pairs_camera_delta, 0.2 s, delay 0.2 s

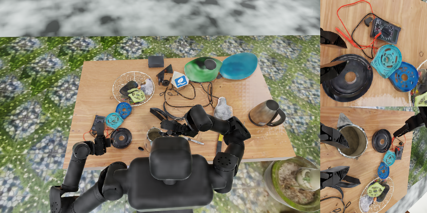R 8 135 1109, -60 6 80, 23 -94 25, 44. L -349 230 1211, -5 6 100, 99 -10 6, 31. Camera 1253, 1 -48 -88

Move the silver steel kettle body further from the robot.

R: position x=-11 y=+9 z=+22 rotation rx=-0.7 ry=+5.3 rz=+8.7 grip=+1 | L: rotation rx=+0.0 ry=-0.1 rz=+0.1 grip=-1
